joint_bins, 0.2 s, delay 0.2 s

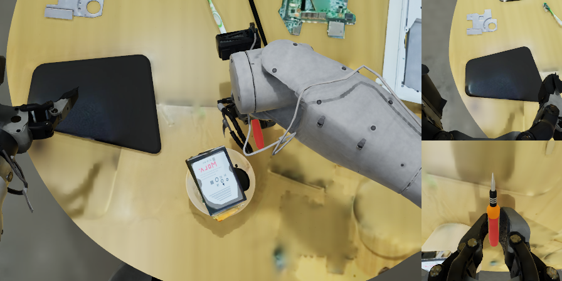R joints -16 -69 1 -73 -9 43 72, 437 -85 48, 1 1 -100, 20 -98 -1, 13. L joints 89 -59 -82 -127 63 16 -57, 452 246 210, 80 -12 -59, -15 -99 -1, 120. Camera 292 -8 851, 12 0 -99, 0 -100 0

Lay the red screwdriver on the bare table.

132 127 118 131 141 127 118 0 128 128 128 128 128 128 128 255
